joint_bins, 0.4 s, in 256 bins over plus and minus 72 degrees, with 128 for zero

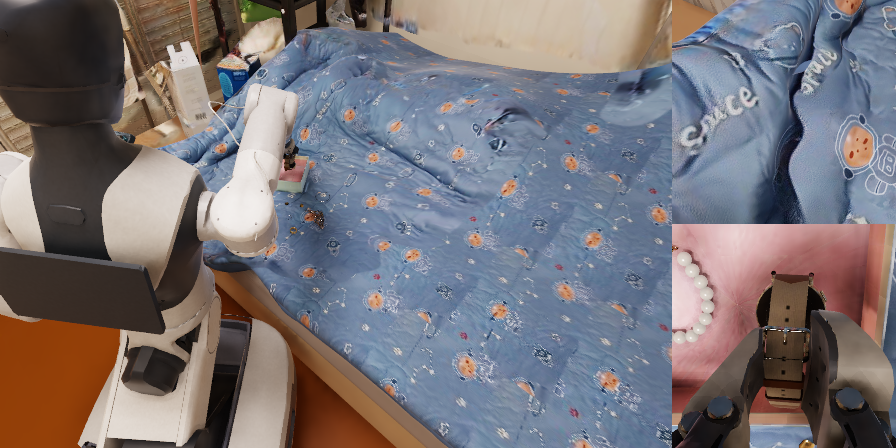R joints 16 -91 -79 -58 85 15 25, 619 -172 99, 40 -2 -91, -5 -100 0, 17. L joints 113 -81 -89 -123 80 -2 -26, 451 242 189, 95 -13 -27, -13 -99 0, 126. Camera -482 -467 1012, 66 7 -75, 11 -99 0

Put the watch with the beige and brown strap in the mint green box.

120 127 127 137 128 127 132 7 128 128 128 128 128 128 128 255
